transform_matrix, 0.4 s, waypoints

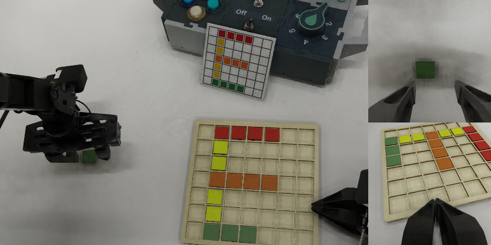R 190 -93 18, 23 81 -54, 96 -28 -1, 0. L 266 289 30, 0 0 -100, 9 -100 0, 46. Camera 0 4 729, 42 16 -89, 7 -99 -14
right matrix: 0.162 0.960 0.229 0.190 0.519 -0.281 0.808 -0.093 0.840 -0.012 -0.543 0.018; gripper: 0.000
left matrix: 0.996 0.088 -0.003 0.266 0.088 -0.996 -0.002 0.289 -0.003 0.001 -1.000 0.030; gripper: 0.046

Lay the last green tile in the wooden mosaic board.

right matrix: 0.169 0.959 0.226 0.190 0.530 -0.282 0.800 -0.093 0.831 -0.015 -0.556 0.016
left matrix: 0.994 0.106 0.005 0.275 0.106 -0.994 -0.002 0.304 0.004 0.002 -1.000 0.023; gripper: 0.047
